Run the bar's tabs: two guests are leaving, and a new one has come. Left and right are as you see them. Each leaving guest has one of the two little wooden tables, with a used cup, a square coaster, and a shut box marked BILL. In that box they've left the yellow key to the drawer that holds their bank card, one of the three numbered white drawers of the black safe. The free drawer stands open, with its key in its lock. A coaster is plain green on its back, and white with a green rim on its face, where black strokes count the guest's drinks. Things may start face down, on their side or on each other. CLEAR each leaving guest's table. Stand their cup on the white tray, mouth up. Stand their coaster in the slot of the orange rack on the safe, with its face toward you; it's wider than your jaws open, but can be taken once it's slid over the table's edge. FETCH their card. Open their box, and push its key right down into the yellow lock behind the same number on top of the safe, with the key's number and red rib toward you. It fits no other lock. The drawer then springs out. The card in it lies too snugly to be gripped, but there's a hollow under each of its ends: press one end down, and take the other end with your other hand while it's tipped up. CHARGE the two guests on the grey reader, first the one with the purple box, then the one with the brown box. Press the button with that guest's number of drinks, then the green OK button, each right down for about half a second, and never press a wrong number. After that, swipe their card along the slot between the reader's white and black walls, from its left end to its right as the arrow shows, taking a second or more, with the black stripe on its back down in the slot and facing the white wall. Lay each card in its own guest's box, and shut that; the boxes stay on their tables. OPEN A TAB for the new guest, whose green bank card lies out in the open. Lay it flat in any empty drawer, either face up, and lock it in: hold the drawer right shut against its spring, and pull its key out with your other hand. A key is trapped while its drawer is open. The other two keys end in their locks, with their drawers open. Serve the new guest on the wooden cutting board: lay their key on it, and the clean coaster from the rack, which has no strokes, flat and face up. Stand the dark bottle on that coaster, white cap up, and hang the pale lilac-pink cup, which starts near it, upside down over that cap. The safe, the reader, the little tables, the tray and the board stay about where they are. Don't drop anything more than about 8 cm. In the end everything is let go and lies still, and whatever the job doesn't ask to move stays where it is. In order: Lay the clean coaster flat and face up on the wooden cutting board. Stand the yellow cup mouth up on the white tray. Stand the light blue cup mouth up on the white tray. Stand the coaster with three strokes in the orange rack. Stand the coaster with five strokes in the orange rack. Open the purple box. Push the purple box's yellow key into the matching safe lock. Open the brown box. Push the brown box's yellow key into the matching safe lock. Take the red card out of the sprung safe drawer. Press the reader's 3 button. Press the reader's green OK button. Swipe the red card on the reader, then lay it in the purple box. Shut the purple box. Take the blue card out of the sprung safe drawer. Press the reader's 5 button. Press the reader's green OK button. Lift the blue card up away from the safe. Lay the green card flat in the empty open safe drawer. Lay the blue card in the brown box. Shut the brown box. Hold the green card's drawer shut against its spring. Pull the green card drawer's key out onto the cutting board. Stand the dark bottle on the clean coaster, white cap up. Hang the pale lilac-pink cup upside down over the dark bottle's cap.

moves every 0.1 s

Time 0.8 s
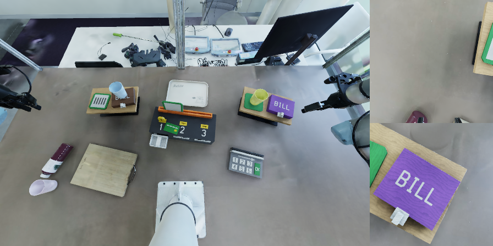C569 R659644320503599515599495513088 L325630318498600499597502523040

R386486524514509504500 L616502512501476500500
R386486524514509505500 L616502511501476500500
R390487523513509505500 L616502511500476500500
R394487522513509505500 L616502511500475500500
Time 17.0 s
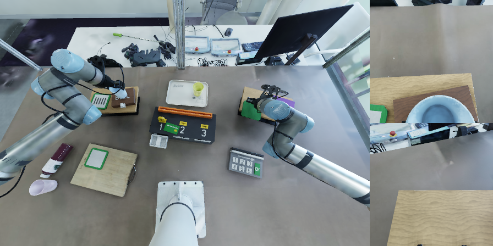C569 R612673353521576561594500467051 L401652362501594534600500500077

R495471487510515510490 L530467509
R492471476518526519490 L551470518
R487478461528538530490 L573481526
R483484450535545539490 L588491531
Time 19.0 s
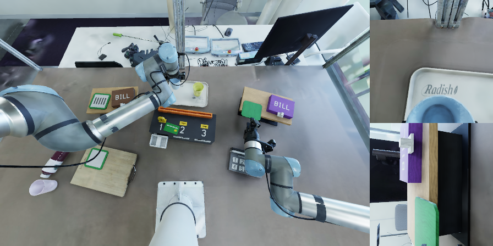C569 R600673318531538587488593464041 L484667390500594534600500500077

L510554499
L506539499
L503530499
L502520499
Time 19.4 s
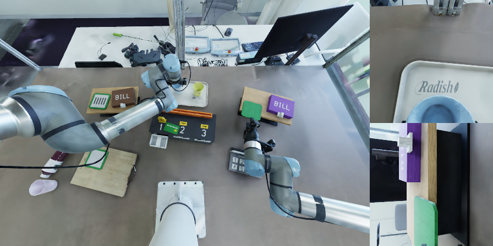C569 R600673318530538587487593464041 L486680390500594534600500500077

L502512499
L501507500
L501503500
hold
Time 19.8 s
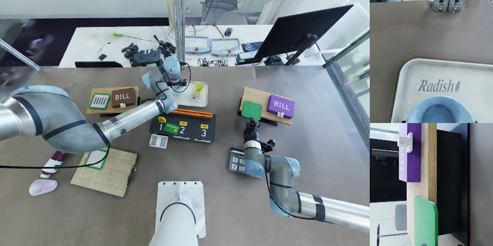C569 R600673318530538587487593465041 L487683390500594534600500500077

hold
hold
hold
R501500506 L501500500500500500514
R501500514 L501500500500500500510
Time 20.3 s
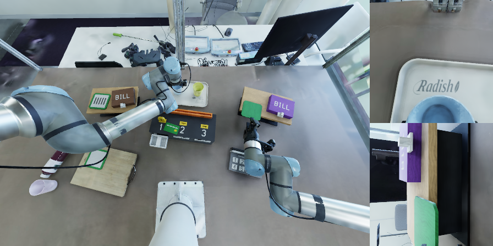C569 R600673319530538587487593464041 L487683390501594534600500500077

R504500522 L501481493500500501510
R506500527 L500462487500500501510
R508500530 L489438485500500500509
R510499531 L476422485
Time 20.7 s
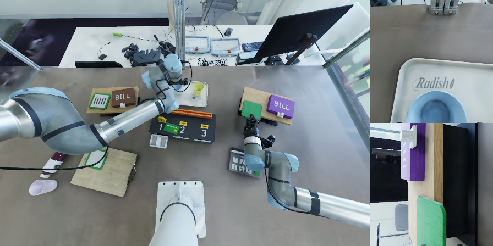C569 R602673325531538587487593464041 L488676387500594534600500499087

R508494524500501500460 L458416489501500500500
R505488517500501500460 L445417491
R503483509500501500460 L425437491504499501463
R501479504 L410456491506499501463
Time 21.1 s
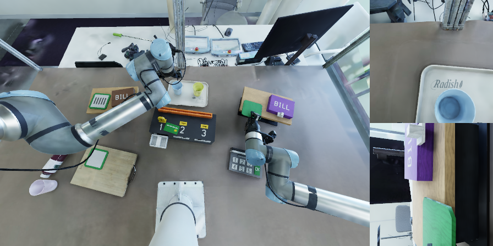C569 R603671329531538587487593464019 L476657385500594535600500499087

R500478501500500500474 L397475491508499501463
R501479500500500500489 L389488491509498500490
R500485499500500500491 L384495491510498500475
R500490499500500500493 L382499491510498500490
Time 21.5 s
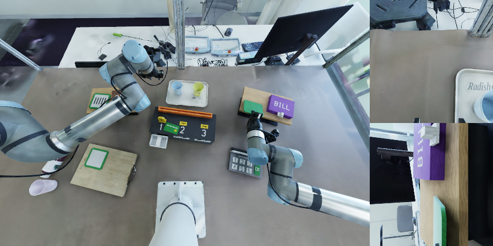C569 R603666330531538587487593465006 L451653383500591542600500500050

R500495499500500500494 L381500490510499500500
R501497499500500500495 L380501490510499501500
R501498500500500500495 L380501490510499501500
L380501490510498501500
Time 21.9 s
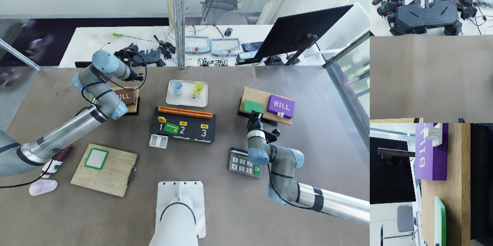C569 R603665329531538587487593465006 L423654381499587549600500501050

L380502490511498500500
L381502490511498500500
L381502490511499500500
L381501490510499500500
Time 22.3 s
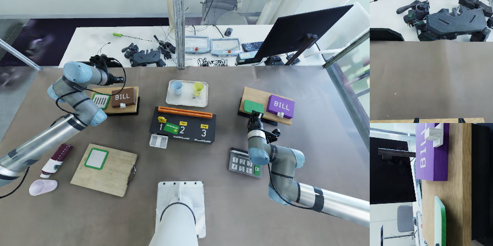C569 R603664329531538587487593465006 L396655379499582557600500503050

L384503490510499500500
L386506490510499500500
L410523492508499500500
L433541494506499500500
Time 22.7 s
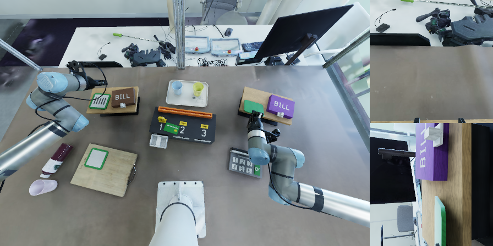C569 R603664329531538587487593465006 L370657377498578563600500503050

L457545496503499500500
L475543497
L487532497
L493521498
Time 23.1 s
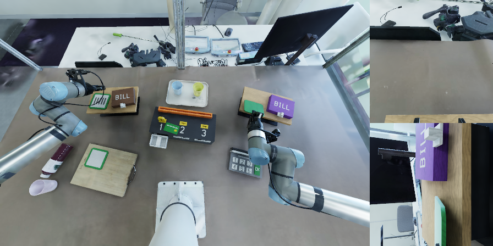C569 R603665329531538587487593465006 L363667376498576565600499504050

L496512498
L498506499
L498503499
L499501500
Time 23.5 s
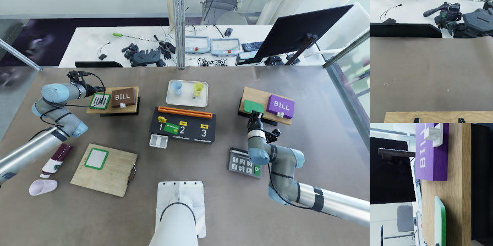C569 R603665329531538587487593465006 L362669376498576564600499504050

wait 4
R500477496 L499504500
R500454493 L499509500
R497434490499500500495 L499511500
R495422489497500500495 L500512500
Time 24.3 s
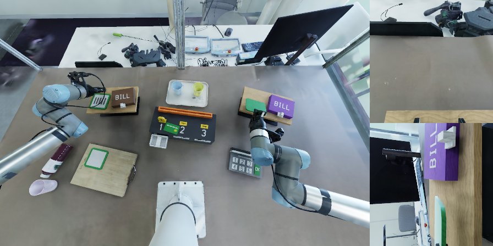C569 R603658328531538587487593465006 L362670376498577564600499504050

R479427491489499502495 L500510497
R464435493481498503495 L501507495
R441452496470497506495 L501504489
R422465499461496508495 L501503484
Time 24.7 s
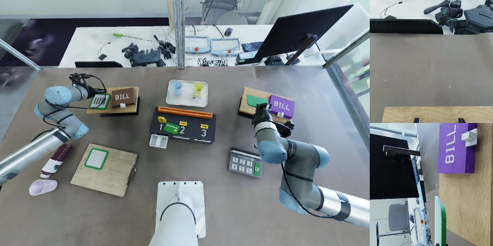C569 R595641327529551581485586452006 L362672375498576564600499504050

R408475500454495511495 L501501479
R399480501450494512495 L501501476
R394481501448492514495 L501501475
R391481501447492515495 L501501474
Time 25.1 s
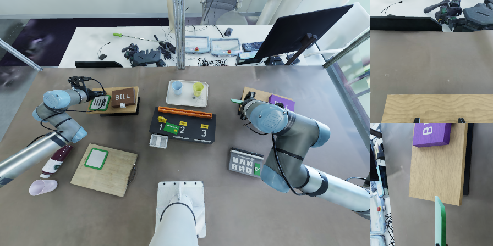C569 R572637327521581555481559421006 L362672370498576565600499504050

R390481501448491515495 L501501474
R390480501448491516495 L501501474
R394485501456493514495 L501501474
R399491501463494513495 L501501473
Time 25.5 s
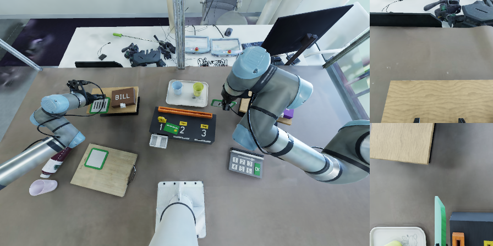C569 R546634328507598518482519403006 L362672364498576565600499504050

R409500501475496509495 L501501475
R417508501484498506495 L501501476
R434512501492499504495 L500501483
R448513500496499502495 L500501488
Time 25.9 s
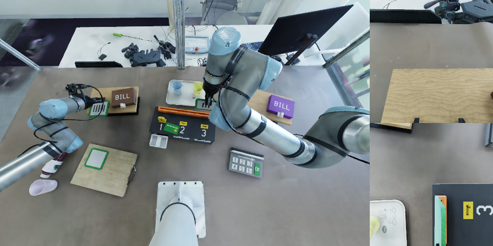C569 R527635328501600501484501401006 L363672359498576565600499504050

R465510499 L500501493
R479506499 L500501496
R488504499 L500501497
R494502500 L500501498
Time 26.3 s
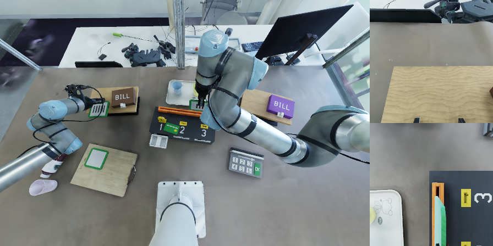C569 R520637328500600500484500401006 L363672358498576565600499504050

R497501500 L500501498
R498501500
hold
hold
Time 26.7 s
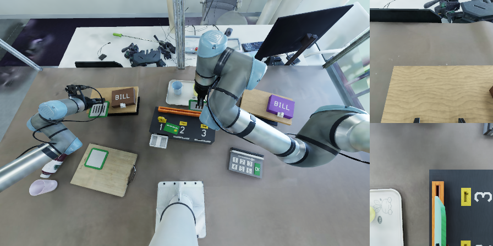C569 R520637328500600500485500401006 L363672358498576565600499504050

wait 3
R500505500502500499495 L500488499500499500500
R499510501504500499495 L500474499501498499500
R499514501504500499495 L501471486507486488490
R500516501504500499495 L501470474512474476490
R500516500 L501477459518462463490
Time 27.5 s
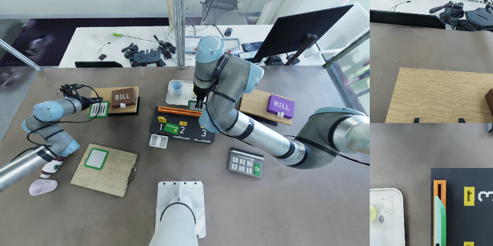C569 R519640328501600503485504401006 L363667355498574568599491513046

R501515500 L503484447522455453490
R501516500 L503488439524452445500
R501516500 L503489435526452439500
R502516500 L502490433526454435500
